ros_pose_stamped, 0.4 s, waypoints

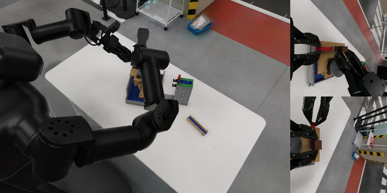R 617 24 185, 61 34 -71, 49 -87 0, 30. L 577 98 157, 36 -65 -67, -87 -50 1, 14. Camera 17 -490 976, 42 37 -83, 65 -76 -1
right_pose: {position: {x: 0.6174, y: 0.0238, z: 0.1847}, orientation: {x: -0.895, y: -0.234, z: -0.367, w: 0.095}}
right_gripper: {position: 0.0299}
left_pose: {position: {x: 0.5773, y: 0.0983, z: 0.1575}, orientation: {x: 0.792, y: -0.457, z: 0.347, w: 0.207}}
left_gripper: {position: 0.0136}

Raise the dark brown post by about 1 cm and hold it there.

right_pose: {position: {x: 0.6173, y: 0.0240, z: 0.1836}, orientation: {x: -0.895, y: -0.233, z: -0.367, w: 0.097}}
right_gripper: {position: 0.0233}
left_pose: {position: {x: 0.5817, y: 0.0892, z: 0.1574}, orientation: {x: 0.792, y: -0.457, z: 0.347, w: 0.208}}
left_gripper: {position: 0.0000}
